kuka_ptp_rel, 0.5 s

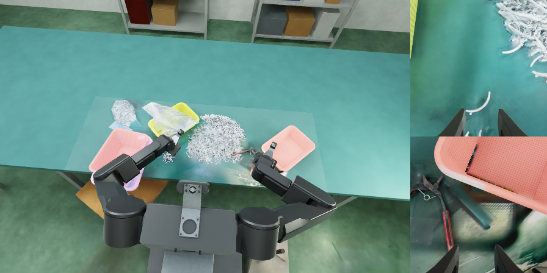R joints -39 50 64 -115 -67 -85 48, 411 -328 130, 46 -25 -85, -46 -89 1, 29. L joints 40 -31 -59 80 50 4 -63, 493 153 35, 29 -20 -94, -59 -81 -1, 26. Camera -134 -37 1229, 52 2 -85, 8 -100 2

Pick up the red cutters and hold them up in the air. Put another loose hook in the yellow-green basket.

R: PTP_REL {A1 3.54, A2 -1.80, A3 0.87, A4 -1.42, A5 8.51, A6 1.23, A7 4.13}
R: GRIP(29.6)
L: PTP_REL {A1 -0.01, A2 0.17, A3 0.00, A4 -0.10, A5 0.00, A6 0.00, A7 0.02}
L: GRIP(26.4)
